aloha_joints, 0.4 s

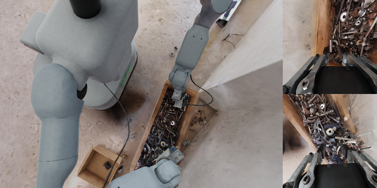R joints 35 27 -101 96 46 -41 -35, 423 -347 256, 4 5 -100, 90 -44 2, 48. L joints -14 -69 96 -95 -65 35 -22, 463 -27 169, 43 -26 -86, -90 -13 -41, 25. Camera 237 -201 1121, -6 14 -99, 92 39 0
[-0.247, -1.212, 1.679, -1.651, -1.131, 0.614, -0.380, 0.24, 0.619, 0.476, -1.756, 1.678, 0.798, -0.721, -0.612, 0.47]

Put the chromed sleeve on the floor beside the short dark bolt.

[-0.199, -1.313, 1.736, -1.463, -1.135, 0.525, -0.336, 0.24, 0.593, 0.668, -1.845, 1.627, 0.878, -0.679, -0.521, 0.46]
